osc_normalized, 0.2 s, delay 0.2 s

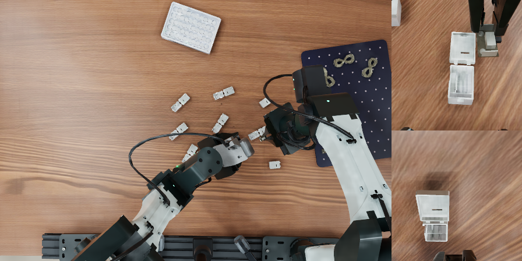R 286 -152 51, -21 35 -91, -87 -49 1, 10. L 265 -82 30, 40 -71 -58, -87 -50 1, 33. Camera 294 17 894, 0 1 -100, 2 -100 -1

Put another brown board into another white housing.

[0.002, -0.002, -0.002, 0.000, 0.000, 0.000, 0.88, -0.002, 0.004, 0.000, 0.000, 0.000, 0.000, 0.30]
